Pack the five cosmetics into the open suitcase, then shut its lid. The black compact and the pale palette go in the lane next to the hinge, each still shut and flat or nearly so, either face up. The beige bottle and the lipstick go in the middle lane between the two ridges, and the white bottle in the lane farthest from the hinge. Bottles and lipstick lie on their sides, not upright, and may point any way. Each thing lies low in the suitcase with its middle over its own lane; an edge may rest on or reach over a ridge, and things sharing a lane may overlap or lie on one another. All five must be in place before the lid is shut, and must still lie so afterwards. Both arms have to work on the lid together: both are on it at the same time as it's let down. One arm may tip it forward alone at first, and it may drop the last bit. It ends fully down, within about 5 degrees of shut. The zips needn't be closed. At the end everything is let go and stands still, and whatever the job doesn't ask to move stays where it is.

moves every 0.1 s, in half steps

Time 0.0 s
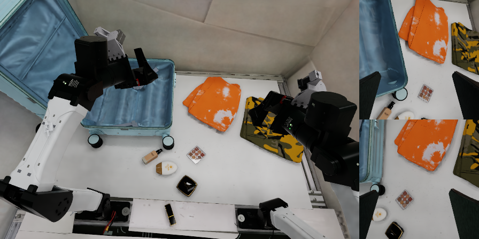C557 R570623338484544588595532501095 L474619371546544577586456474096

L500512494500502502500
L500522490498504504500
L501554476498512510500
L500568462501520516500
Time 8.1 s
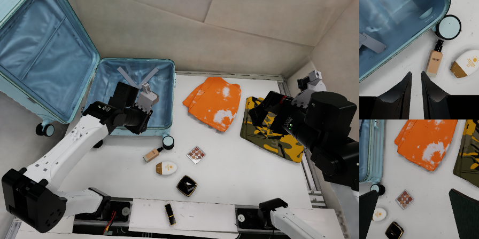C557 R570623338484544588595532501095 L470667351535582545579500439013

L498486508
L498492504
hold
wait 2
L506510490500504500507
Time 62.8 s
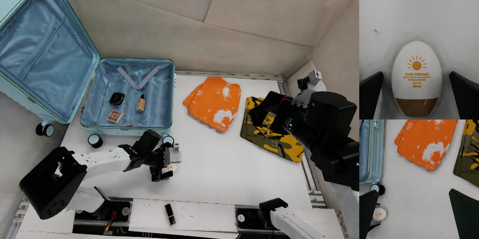C557 R570623338484544588595532501095 L495708323567574505507501400088

hold
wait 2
L498502500500500500460
L498502500500500500460
L498502498500500500467
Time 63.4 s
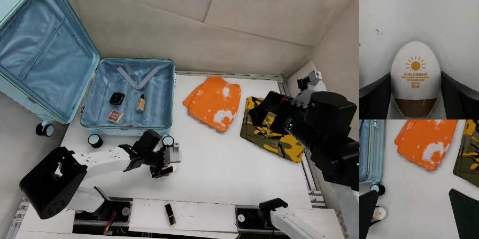C557 R570623338484544588595532501095 L495708323567574506508501400060

L498502496498502500486
L498502496498502500486
L498502496498502500486
L500488494
L500474494
L498434496
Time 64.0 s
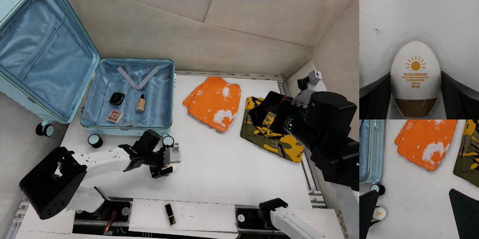C557 R570623338484544588595532501095 L494708322566575505508500400060

L498392500498500500490
L503340518504494496490
L508302536508488492490
L489310565506470494490
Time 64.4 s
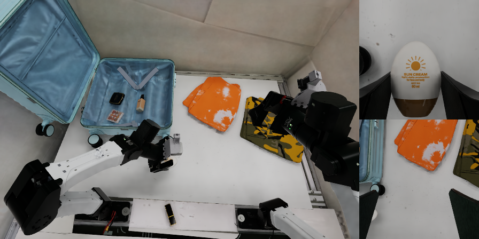C557 R570623338484544588595532501095 L495692324566575506508500400060

L466334588500454498490
L441380623496438502490
L433410649496428502490
L432438671496426500490
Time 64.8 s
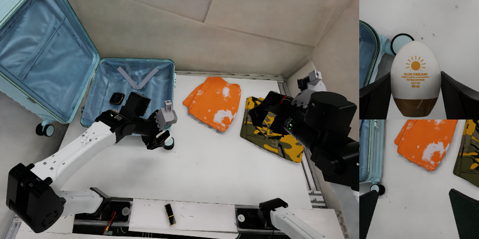C557 R570623338484544588595532501095 L487671344561575525538500408060

L432450681500426498490
L437448693508432494490
L441444705514434493490
L451462706520444491490
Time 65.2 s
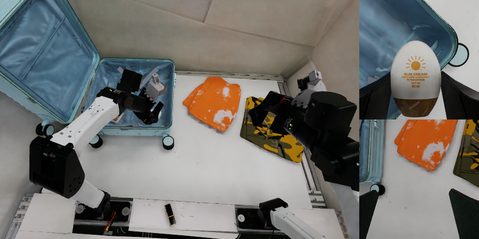C557 R570623338484544588595532501095 L477671367549578538564498423060

L459480708524450491490
L482532667524464491490
L500568634524476493490
L518580595526488493490
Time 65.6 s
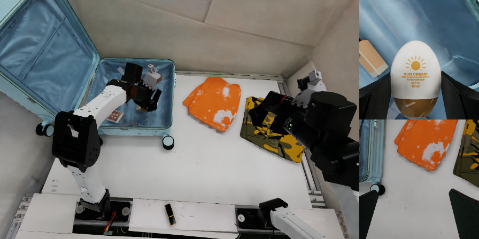C557 R570623338484544588595532501095 L472682390539579548578499438060

L525580573526494491490
L527560555524498491490
L528536549526500491490
L528506543526502491490
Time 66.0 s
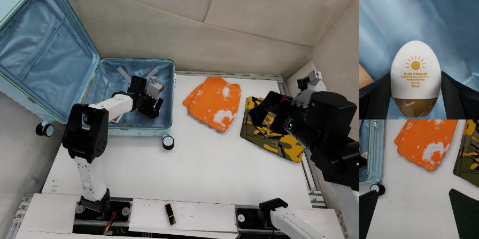C557 R570623338484544588595532501095 L473701393538579549580499440060

L526492537524502493490
L519496523516500495490
L513504511508500496490
L508504510506500498490
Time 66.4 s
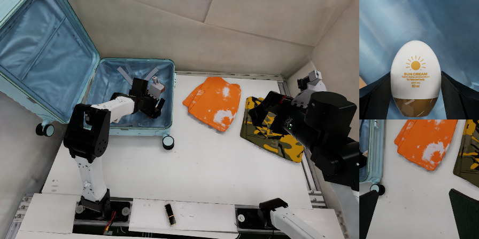C557 R570623338484544588595532501095 L475702395540575552579501439060

L506502508
L504502508
L504502508
L504502506
L504502508
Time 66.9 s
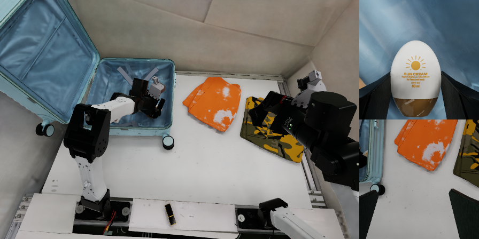C557 R570623338484544588595532501095 L475702395540575553579501439060

L504502506
L502502504
hold
L496498502
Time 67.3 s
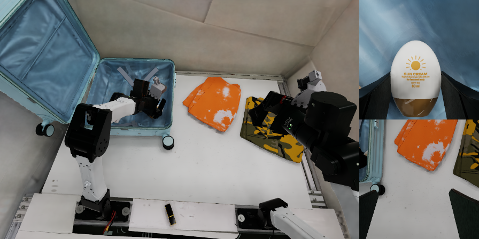C557 R570623338484544588595532501095 L476703396541574553579501438060

hold
hold
L498498500500498500516
L498498500500498500516
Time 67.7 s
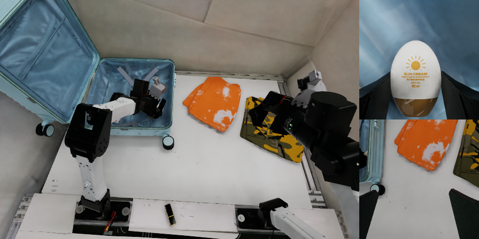C557 R570623338484544588595532501095 L477702396541574553579500438067

L498498500500498500514
L492498502
L490498502
L490500502
L490500502
L492486502
L492472500
L490434500
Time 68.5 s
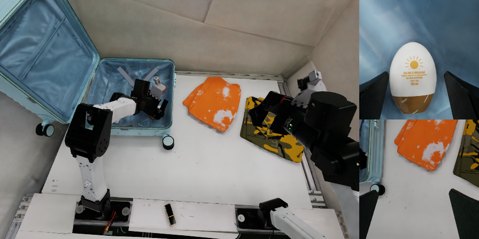C557 R570623338484544588595532501095 L478702395542574553578500438074

L488396499
L476348491
L469308485506496498500
L486306451510510496500
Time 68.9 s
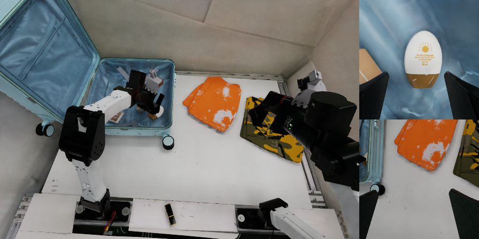C557 R570623338484544588595532501095 L471689394536578552582501442074

L500328410510524496500
L528386357504546496500
L548432322500564498500
L567476295494584498500
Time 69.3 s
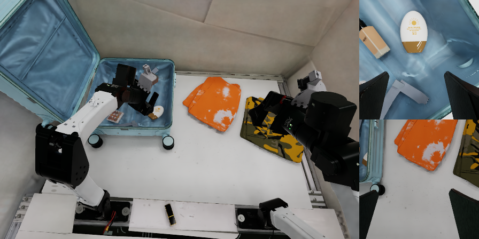C557 R570623338484544588595532501095 L469672381539576552577504436074

L583490288494598498500
L587490292498610496500
L583488292500616496500
L579488292500624494495
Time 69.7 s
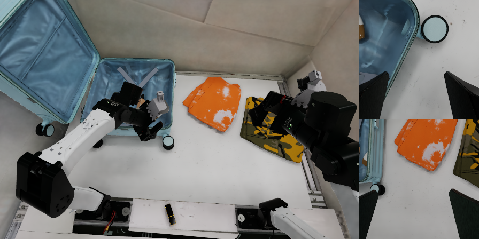C557 R570623338484544588595532501095 L479674348553581524537503407074

L575490290498628494495
L569492293496632494494
L563496293494632494500
L555496297492630494500
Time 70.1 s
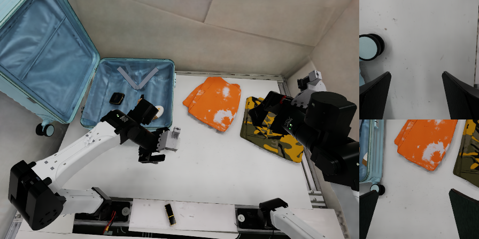C557 R570623338484544588595532501095 L488675321554584490478503402068

L549496300492628492500
L543498302490626492500
L541502304490624492500
L536512322488610495500
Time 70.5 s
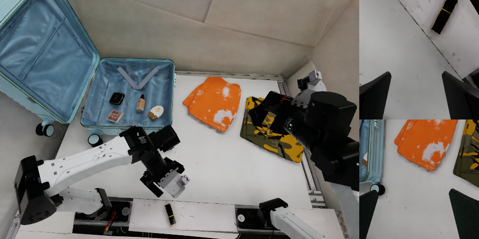C557 R570623338484544588595532501095 L495678294535586462426501433068

L535520342486596495500
L527542381486570493500
L522562409486550493500
L515560439486530491500
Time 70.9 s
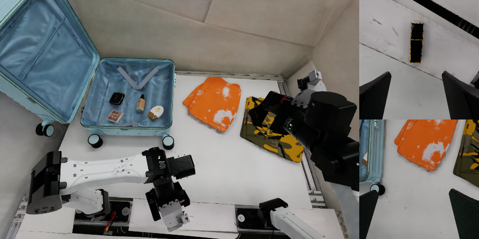C557 R570623338484544588595532501095 L497687279516586452408496461068

L518546457485518489500
L523516469485512485500
L523498469485510485500
L519490469485510487500
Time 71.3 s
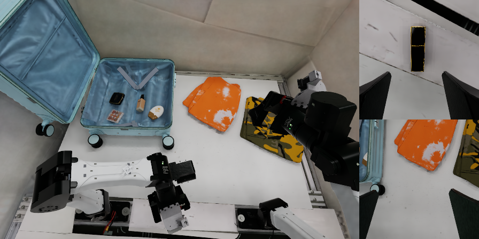C557 R570623338484544588595532501095 L498693279517586452407498464068

L513488467486510491500
L508488466484510493500
L506488466484510493500
L505488468484508495500
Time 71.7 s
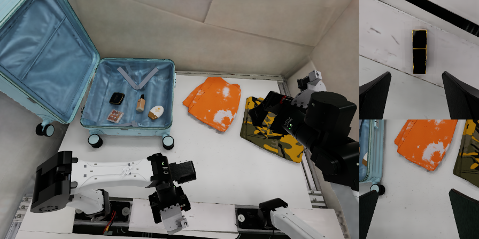C557 R570623338484544588595532501095 L499693278518586451406500465068

L505490474486506495500
L503492480490504496500
L501494488494502498500
L500496494
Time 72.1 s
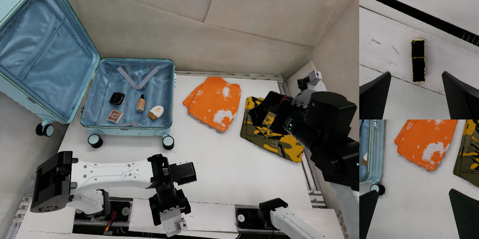C557 R570623338484544588595532501095 L500692275518582446405500468068

hold
hold
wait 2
L498512502502498500493
L498524502502498500493
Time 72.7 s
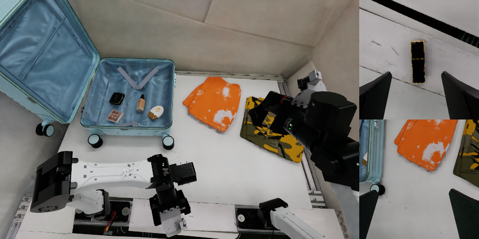C557 R570623338484544588595532501095 L500691274518582446405500468067

L498554500502496500486
L500576500502494500490
L504582502502494500493
L512574503502494498500
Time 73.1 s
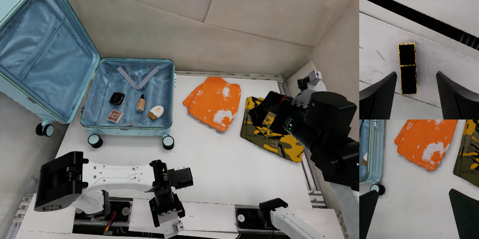C557 R570623338484544588595532501095 L496702273515582445405496468053

L520552507504494494500
L520536507504496492500
L516524507504496494500
L512518505
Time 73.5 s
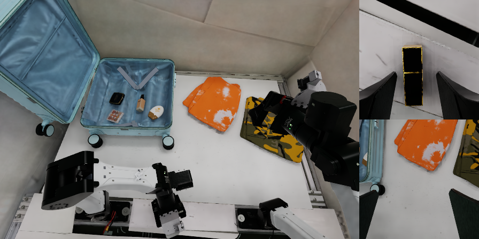C557 R570623338484544588595532501095 L498707274518582446406499467053

L506514504
L502512504
L502508502
L500508502
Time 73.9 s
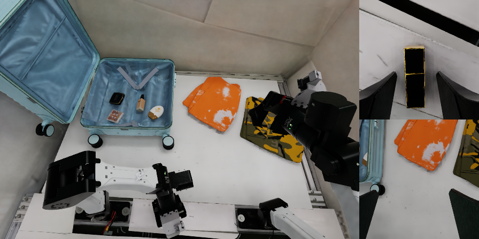C557 R570623338484544588595532501095 L499708274519582446406500467053

L500508502
L498508502
L498506502
L498504502
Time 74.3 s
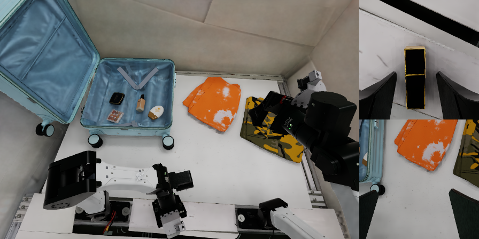C557 R570623338484544588595532501095 L499708274519582446406500466053

L498504502
L498504502
L498504502
L498504502
L498504502
L498504502
L498504502
L498504502
L498504502
L498504502502500500460
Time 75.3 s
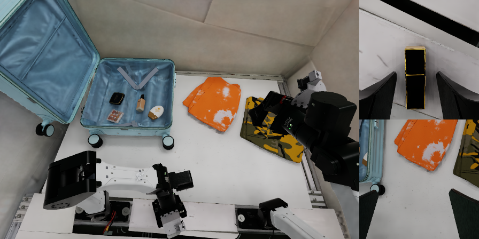C557 R570623338484544588595532501095 L499708274520582446406500466048

L498504502502500500460
L496504502502500502466
L494504502502500502487
L494504502502500502487
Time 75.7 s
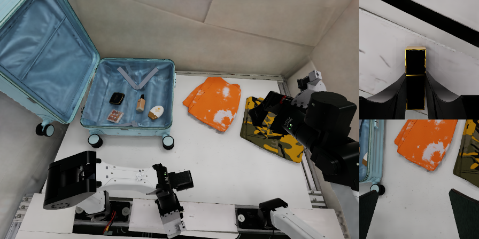C557 R570623338484544588595532501095 L500708274520582446406501466022

L496504502502500502487
L494490502
L494478502
L494438506
L494400508502498502490
L497354526502484498490
L498328542504468494490
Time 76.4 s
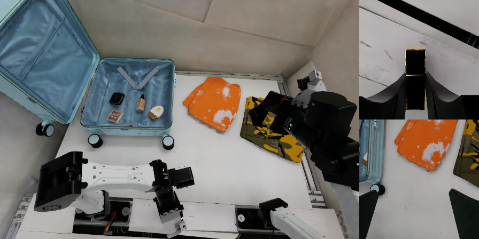C557 R570623338484544588595532501095 L499697275521582447407500464022

L469344577502442498490
L445368609498418504490
L430406631496400508490
L428428637496392508490
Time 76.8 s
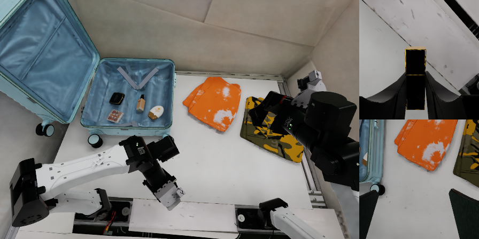C557 R570623338484544588595532501095 L493679292541582459429501430022

L434444635498390504490
L440450637500390500490
L444454643504388498490
L447456649506388498490
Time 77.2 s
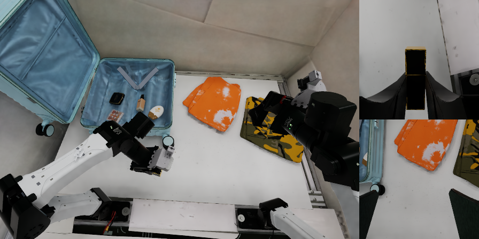C557 R570623338484544588595532501095 L483676309552583480471495404022

L447454659510386496490
L448450671514384495490
L442450685514382495490
L437450695514382497490
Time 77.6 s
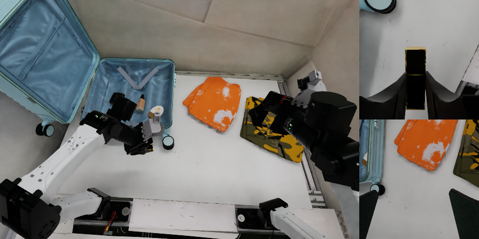C557 R570623338484544588595532501095 L471674332551585513533495406022

L431450705516384497490
L423448712518384499490
L420444714520390499490
L416440716520394501490
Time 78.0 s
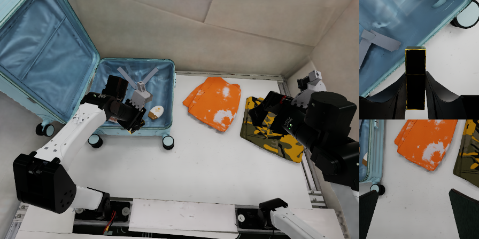C557 R570623338484544588595532501095 L461673359535587536576496436022

L408442720524402501490
L402442721526406501490
L400468715526416501490
L399492709526422501490
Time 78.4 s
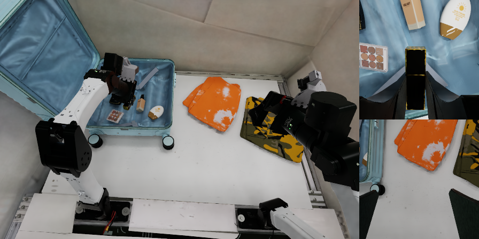C557 R570623338484544588595532501095 L450671385517586548595499468022

L420542674524438501490
L438582643522452501490
L461588606522468501490
L472580589524480501490
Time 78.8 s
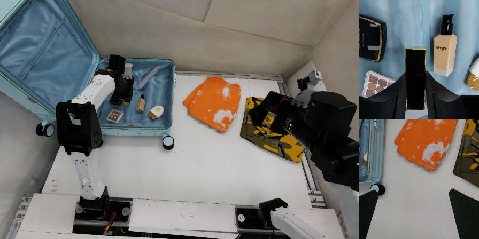C557 R570623338484544588595532501095 L442690403504587550600500492022

L477560569524486503490
L481542557526490503490
L486520547524494503490
L490504539522496503490
